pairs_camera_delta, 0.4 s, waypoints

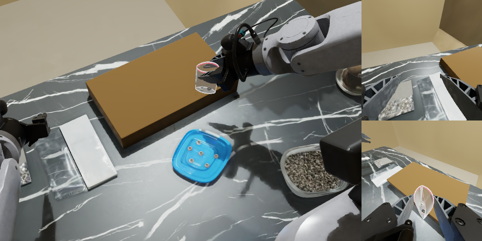R 55 -113 921, -73 9 68, 39 -76 52, 33. L -329 2 811, -16 -33 93, 98 -15 12, 83. Camera 853, 0 -56 -83

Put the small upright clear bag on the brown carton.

R: position x=-105 y=-57 z=+40 rotation rx=+0.7 ry=+2.2 rz=+3.3 grip=-5
